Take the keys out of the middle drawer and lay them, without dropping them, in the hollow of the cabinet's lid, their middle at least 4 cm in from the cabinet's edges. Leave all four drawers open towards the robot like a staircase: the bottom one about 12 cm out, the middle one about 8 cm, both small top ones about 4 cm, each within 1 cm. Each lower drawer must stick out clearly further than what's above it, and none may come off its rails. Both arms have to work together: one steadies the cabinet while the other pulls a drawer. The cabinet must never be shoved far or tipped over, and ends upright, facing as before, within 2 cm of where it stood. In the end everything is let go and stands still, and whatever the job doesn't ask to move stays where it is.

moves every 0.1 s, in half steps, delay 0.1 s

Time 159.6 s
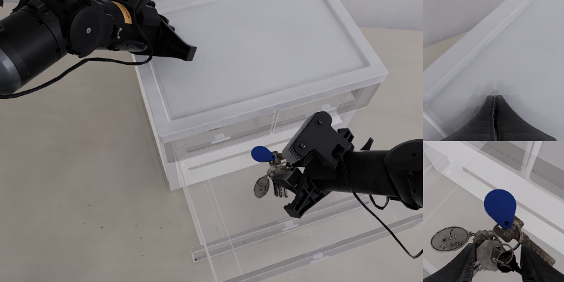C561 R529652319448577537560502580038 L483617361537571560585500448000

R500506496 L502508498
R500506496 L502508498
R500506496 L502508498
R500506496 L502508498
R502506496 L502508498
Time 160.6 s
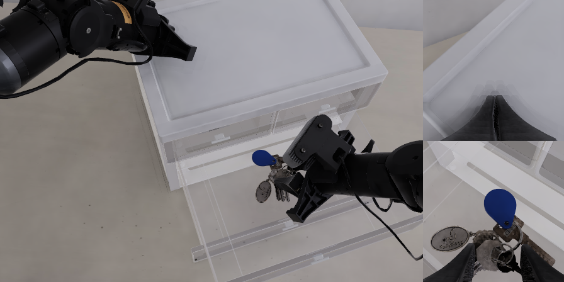C561 R530651314449579534556500583038 L483617361537571560585500448000

R521356462501520506490 L502508498
R517334490501536510490 L502508498
R515320513503546510490 L502508498
R514316517505550510490 L502508498
R510320527507550509490 L502508496
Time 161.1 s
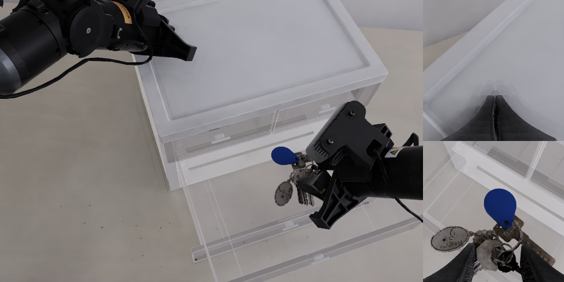C561 R535626309456581538566501575038 L483617361537571560585500448000

R509324537507550511490 L502508498
R503368560507544511490 L502508498
R497412577507540513490 L502508496
R490450587505536512490 L502508498
R490460567507528511490 L502508498
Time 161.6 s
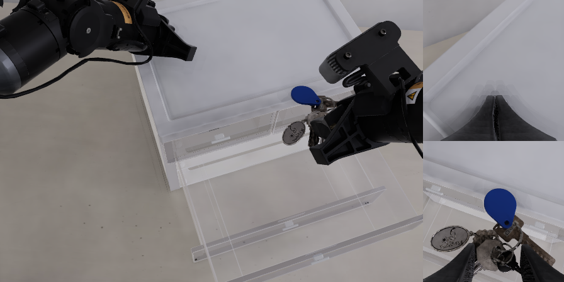C561 R536610320468583546582499557038 L483617361537571560585500448000

R488456573511528513490 L502508498
R487454581515528515490 L502508498
R484454596515532515490 L502508496
R487454577515528515490 L502508496
R487452577515528515490 L502508498
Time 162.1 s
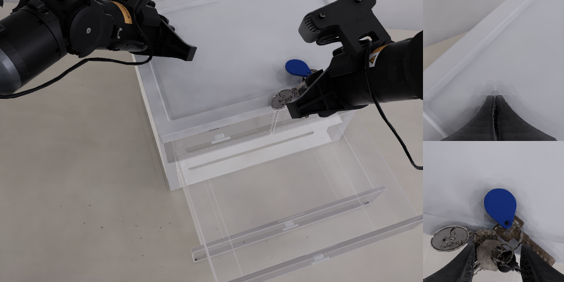C561 R534613334476584549589498545038 L483617361537571560585500448000

R485452584515528515490 L502508498
R484456590515528515490 L502508496
R486454573515524515490 L502508498
R489462557513518515490 L502508498
R490472545513514513490 L502508498
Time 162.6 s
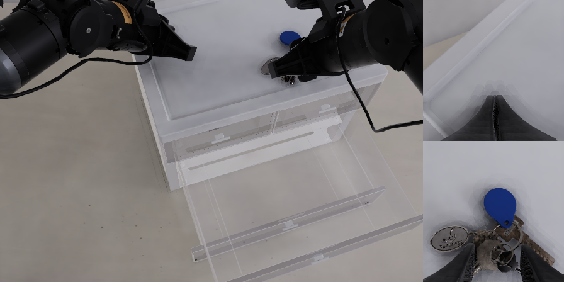C561 R533614347482583553594498535038 L483617361537571560585500448000

R490478541511510513490 L502508498
R491482537511508511490 L502508498
R495486531509508511490 L502508496
R494488525505508510490 L502508498
R496488518503506510490 L502508498
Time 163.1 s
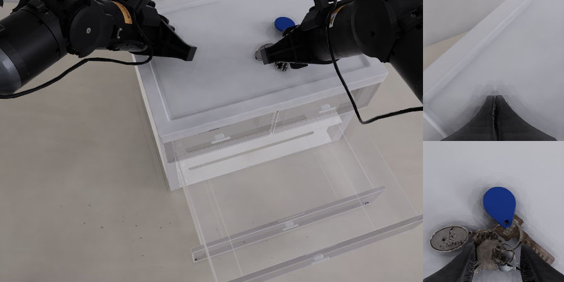C561 R531615353481580557594498534038 L483617361537571560585500448000

R497492512503506508490 L502508498
R499498508503506508490 L502508498
R499504508501506508490 L502508496
R499506508501508508490 L502508496
R500506504499508508490 L502508498
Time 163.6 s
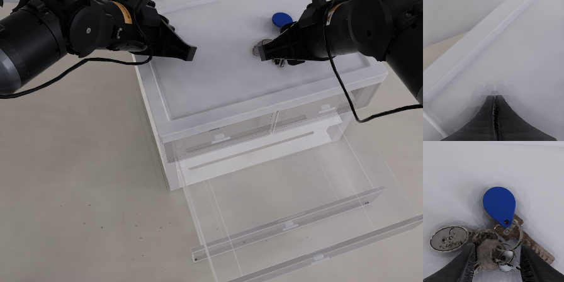C561 R530615354480578559594498534038 L483617361537571560585500448000

R500506502499508506490 L502508498
R502506502497506506490 L502508496
R502506500497506506490 L502508496
R502506500497506506490 L502508498
R502506500497506506490 L502508498
R502506500497506506490 L502508496
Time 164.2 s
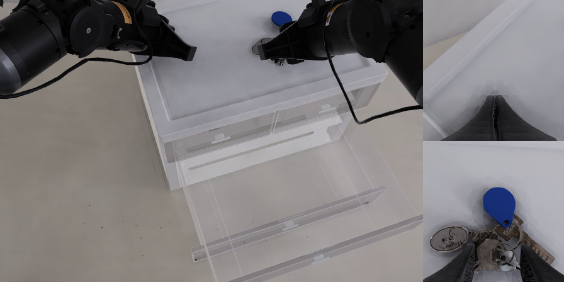C561 R530615355480578560594499533038 L483617361537571560585500448000

R502504500496506504490 L502508496
R502504498 L502508498
L502508498
L502508498
L502508496
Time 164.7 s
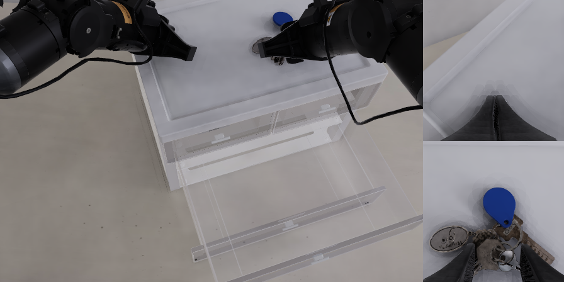C561 R530615355480578559595501531038 L483617361537571560585500448000

L502508498
R500502500500500500518 L502508498
R500502500500500500518 L502508498
R500502500500500500516 L502508498
L502508498
R498498498 L502508498
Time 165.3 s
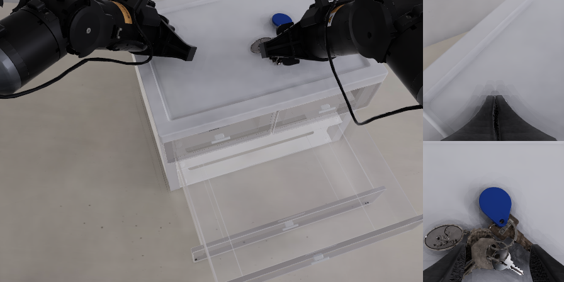C561 R531616355480578559595501530054 L483617361537571560585500448000

L502508498
L502508498
R498478498 L502508496
R498460498 L502508496
R504432476 L502508498
R508402455 L502508498
R512408435506500501500 L502508496
R515414422510500503500 L502508496
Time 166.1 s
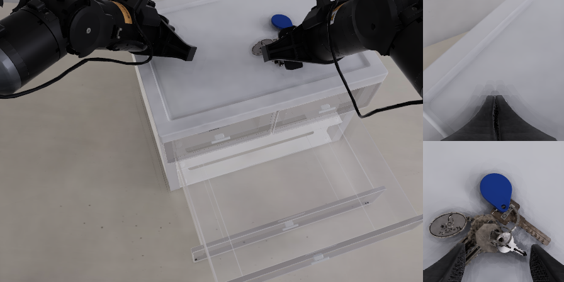C561 R532613348482583552595501531054 L483617361537571560585500448000

R519428418514500505500 L502508498
R513444445512500505500 L502508498
R513454445512500505500 L502508496
R515460438512502505500 L502508496
R517464422512502505500 L502508498
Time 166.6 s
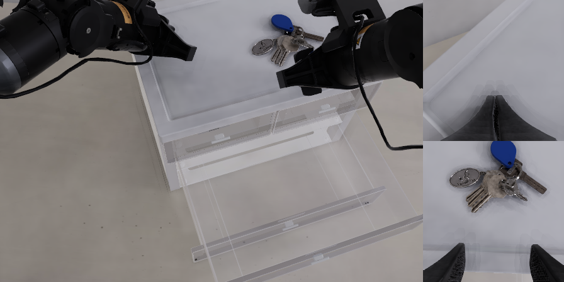C561 R535611333482584551595501532054 L483617361537571560585500448000

R512456449514502505500 L502508498
R512462451514502505492 L502508498
R515470444514502505492 L502508498
R518480428514502505495 L502508496
R512470453515502507500 L502508498
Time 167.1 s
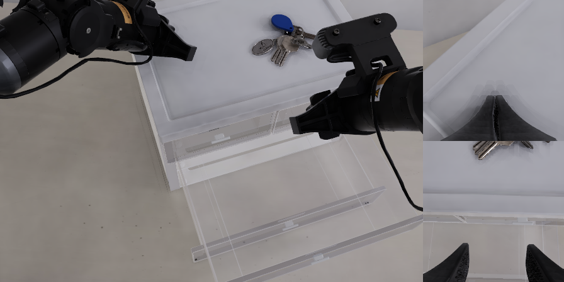C561 R539614319484586549595500531047 L483617361537571560585500448000

R510474457517500509486 L502508498
R512480453517500509486 L502508498
R515490438515500507493 L502508498
R509478461517502507500 L502508496
R509480463517502507486 L502508496
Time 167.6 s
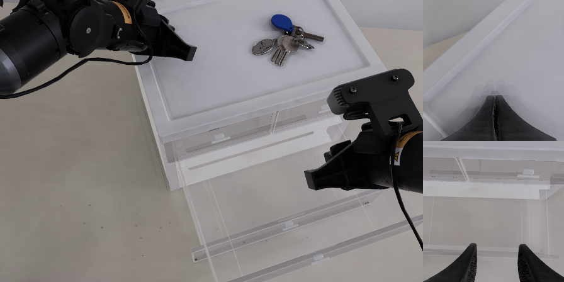C561 R542619306484586548595500532034 L483617361537571560585500448000

R512486455517502509486 L502508498
R515494440515502509492 L502508498
R509482463515502509500 L502508496
R509484463515502509488 L502508496
R512490453513500507488 L502508498
